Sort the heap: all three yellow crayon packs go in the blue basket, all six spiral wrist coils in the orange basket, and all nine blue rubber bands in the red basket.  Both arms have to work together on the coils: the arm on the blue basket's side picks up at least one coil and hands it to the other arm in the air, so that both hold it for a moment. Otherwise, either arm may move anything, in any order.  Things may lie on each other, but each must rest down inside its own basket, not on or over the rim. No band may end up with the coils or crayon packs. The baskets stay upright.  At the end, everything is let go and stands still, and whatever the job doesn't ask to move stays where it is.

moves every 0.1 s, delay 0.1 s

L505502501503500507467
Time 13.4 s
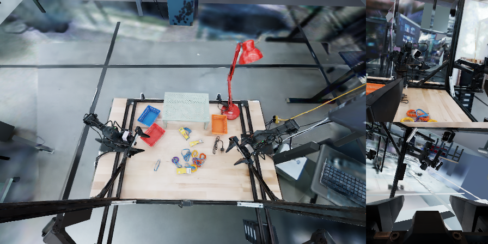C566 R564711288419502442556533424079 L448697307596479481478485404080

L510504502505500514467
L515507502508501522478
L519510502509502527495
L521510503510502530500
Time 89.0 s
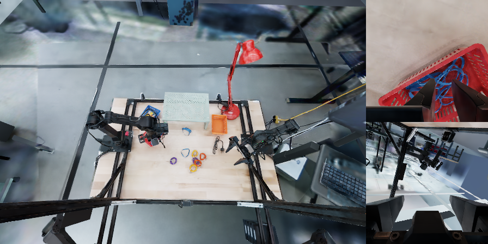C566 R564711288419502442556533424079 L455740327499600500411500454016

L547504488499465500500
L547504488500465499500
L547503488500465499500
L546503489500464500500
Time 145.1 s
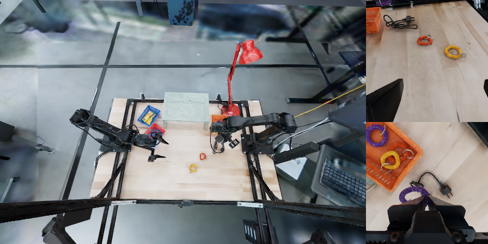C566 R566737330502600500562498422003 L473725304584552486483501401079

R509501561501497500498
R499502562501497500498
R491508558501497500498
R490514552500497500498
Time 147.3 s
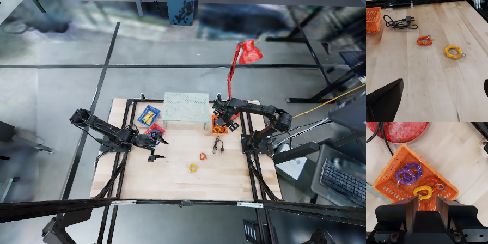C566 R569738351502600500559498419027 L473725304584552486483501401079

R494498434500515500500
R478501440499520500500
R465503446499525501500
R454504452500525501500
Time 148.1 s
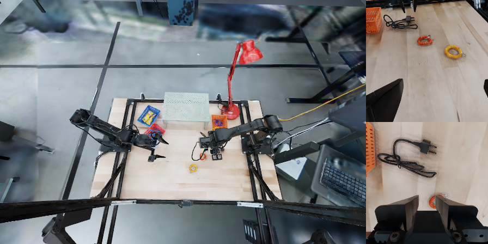C566 R541741307502600500502500400027 L473725304584552486483501401079

R449505458499521500500
R453505461500522500500
R456505463500523500500
R470516475500514500500
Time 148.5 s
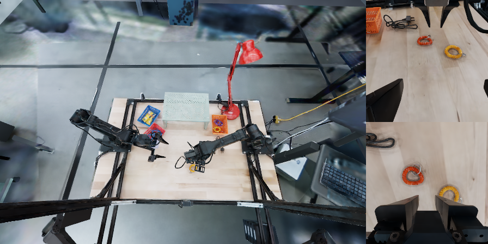C566 R522744290502600500472501404027 L473725304584552486483501401079

R482525484500504500500
R492519493
R497505497
hold
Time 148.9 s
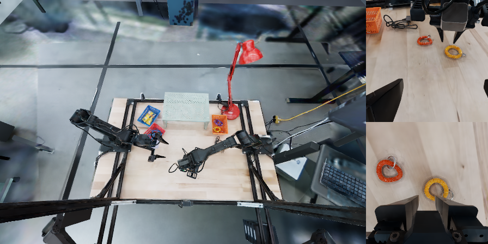C566 R518751287502600500468501405027 L473725304584552486483501401079

hold
hold
R500509501499501501500
R500518501
R501521500
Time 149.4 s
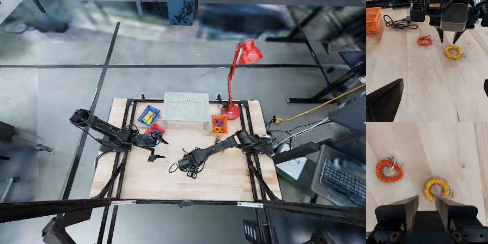C566 R518753287501600500468500405027 L473725304584552486483501401079

R500517500
R501515500
R501515500
R500509500
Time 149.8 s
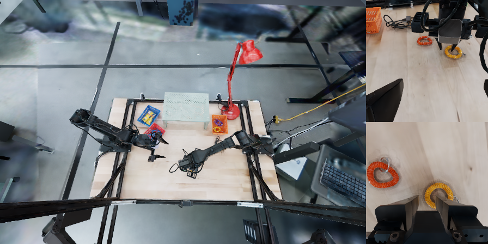C566 R518760287501600500468500405027 L473725304584552486483501401079

R500504500
R500501500500500500473
R500501500500500500473
R501501500500500500485
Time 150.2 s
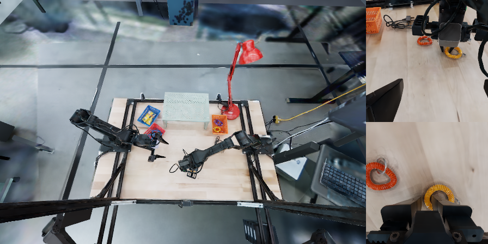C566 R518761287501600499468500405011 L473725304584552486483501401079

hold
hold
hold
R501490500
R501479501
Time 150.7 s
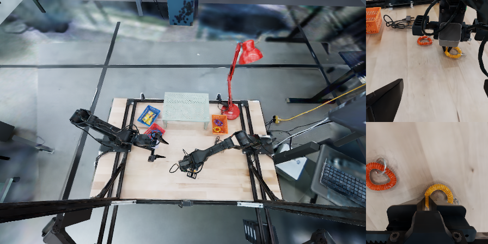C566 R518760287501600499468500405005 L473725304584552486483501401079

R500465500
R499457499
R499460499
R500467500
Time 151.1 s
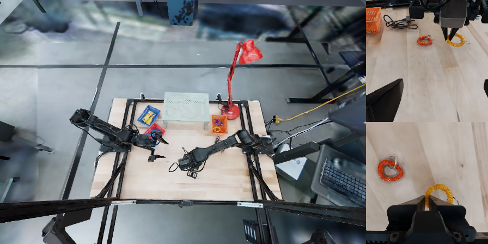C566 R518748287501600500468500405005 L473725304584552486483501401079

R500482500
R499493500
hold
hold
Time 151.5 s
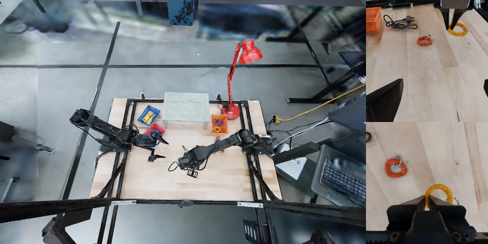C566 R518742287501600499468500405005 L473725304584552486483501401079

hold
R500498499
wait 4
R510500509
R519500518500498500497
R532499530500496500497
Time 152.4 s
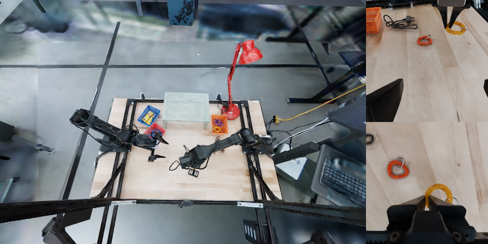C566 R520741289501600499468500405005 L473725304584552486483501401079

R540498538500495500497
R545498542500495499497
R546498543501495499497
R547497543501494500497
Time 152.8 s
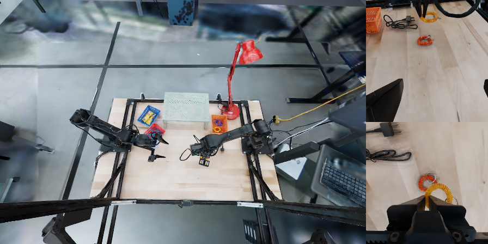C566 R539740306502600499475500403005 L473725304584552486483501401079

R547497543500494500497
R546498543500494500497
R546498543500495500497
R542498547501494499497
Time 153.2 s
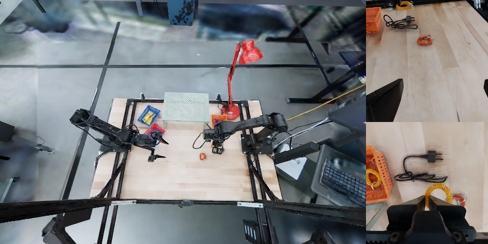C566 R557738324501600499483500402005 L473725304584552486483501401079

R538499551501494499497
R527500557500495500497
R518502560500495500497
R510504560500495500497
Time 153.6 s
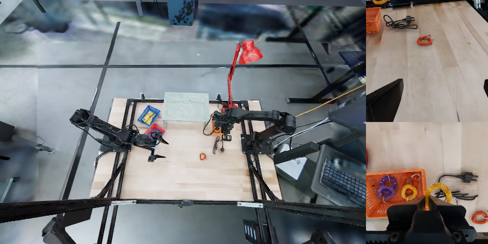C566 R568738343502600499489499401005 L473725304584552486483501401079

R506507559501495500497
R503523538500497500497
R501537518
R500537505
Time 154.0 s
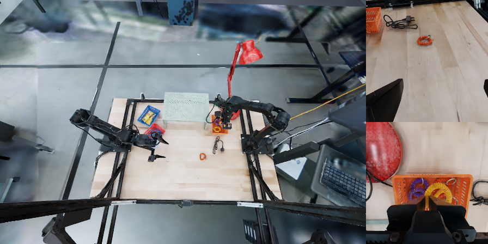C566 R571744361502600499495499400005 L473725304584552486483501401079

R500529501
R499516500500499500516
R500507500500500500516
R499501500501500501512
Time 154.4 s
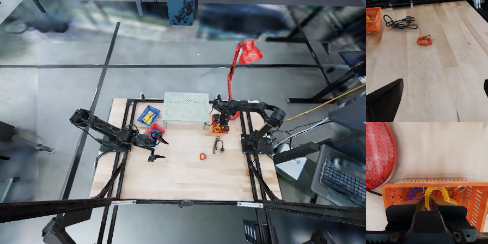C566 R571754362502600499494499400018 L473725304584552486483501401079

hold
hold
hold
hold
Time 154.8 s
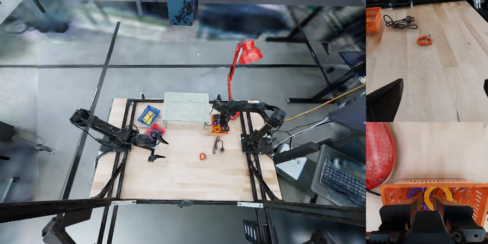C566 R571754362502600499495499400019 L473725304584552486483501401079

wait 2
R501485500
R501470500
R499461486500500500509
R498461472500500500509
R496475453499501500505
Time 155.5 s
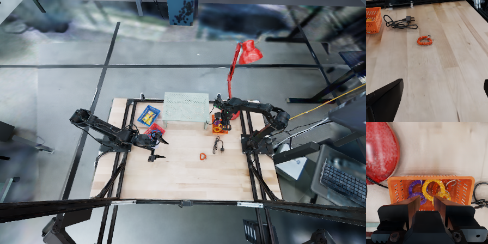C566 R570741357502600499495499400027 L473725304584552486483501401079

R494489443
R485498440
R478500442
R466503449500501500500
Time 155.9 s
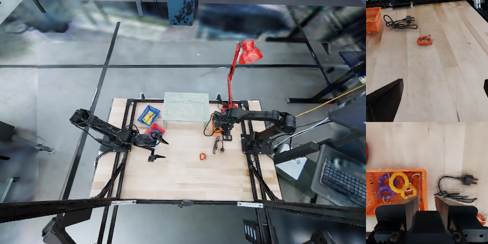C566 R565738334502600499494499400027 L473725304584552486483501401079

R458506455
R452508460499502500500
R451508460
R454509463
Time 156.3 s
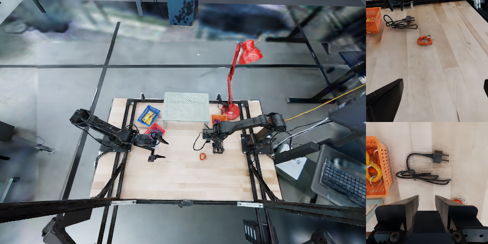C566 R550741319502600499492500400027 L473725304584552486483501401079

R457509465500501501500
R471518476
R482525486
R493518496
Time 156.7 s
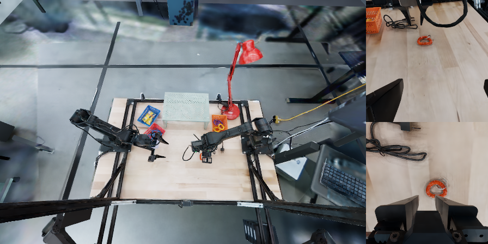C566 R535749307502600499491499400027 L473725304584552486483501401079

R498506499
hold
hold
hold
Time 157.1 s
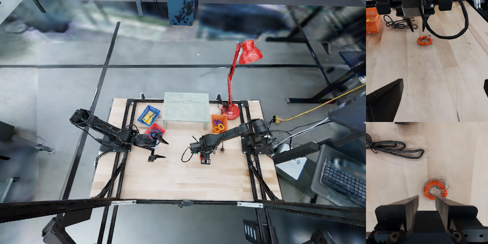C566 R534750306502600499491499400027 L473725304584552486483501401079

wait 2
R501509501500507500500
R501517501500513500500
R502520501500511500500
R501517501500506500500
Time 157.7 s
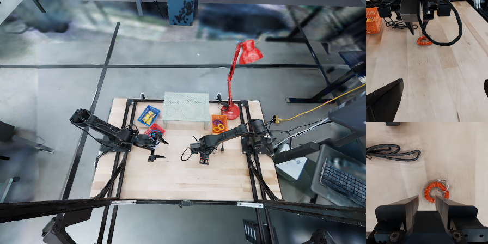C566 R535754307502600499481500402027 L473725304584552486483501401079

R500516500
R500516500
R501509500
R501503500
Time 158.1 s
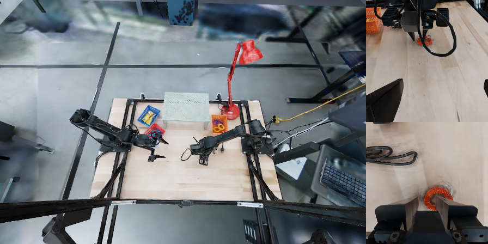C566 R535760307502600499478500403027 L473725304584552486483501401079

R500501500500500500473
R500500500500500500473
R501500500500500500485
hold
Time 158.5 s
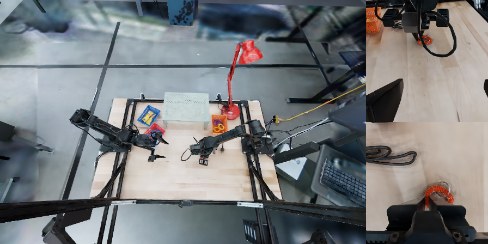C566 R535761306501600499478499403005 L473725304584552486483501401079

hold
hold
R500490500
R501479500
R499465500
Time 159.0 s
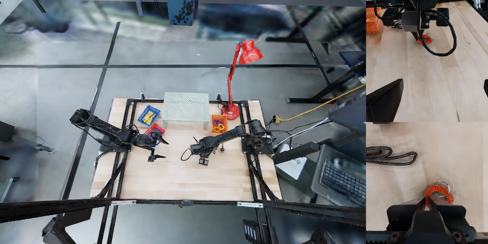C566 R535759307502600499478500403005 L473725304584552486483501401079

R499458501
R499461500
R500468500
R499482500
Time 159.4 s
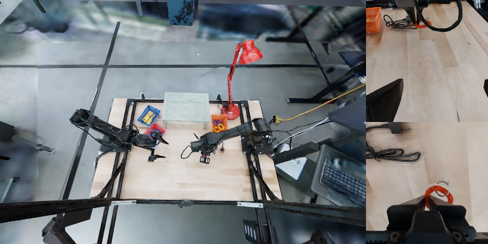C566 R535744307502600499477500403005 L473725304584552486483501401079

R499493500
hold
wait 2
R511498509501502500497
R523497518501504500497
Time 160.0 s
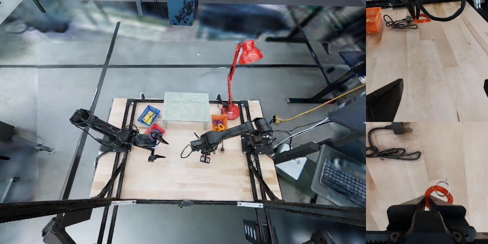C566 R536741308502600499477500403005 L473725304584552486483501401079

R537497530500507499497
R545495536500509500497
R550494539500511500497
R550495539500511500497
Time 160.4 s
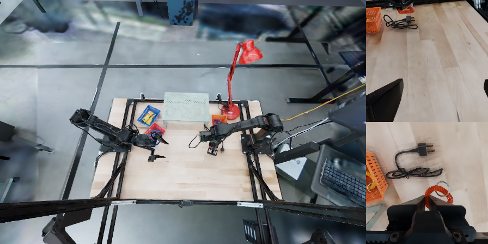C566 R553739321502600500465500406005 L473725304584552486483501401079

R545497545500510500497
R540498550500510500497
R530501555500510500497
R524503558500509500497
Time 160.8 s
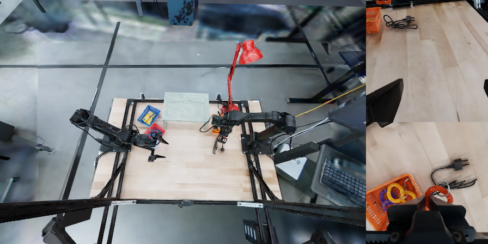C566 R569738341502600499451500413005 L473725304584552486483501401079

R515517544500506500497
R508531527500504500497
R502533510
R501529503
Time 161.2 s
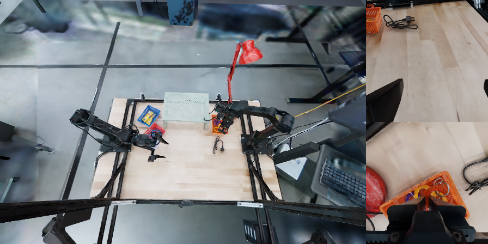C566 R573746353502600499446500416004 L473725304584552486483501401079

R499516500500499500515
R499506500500500501515
R499500500500500501512
hold
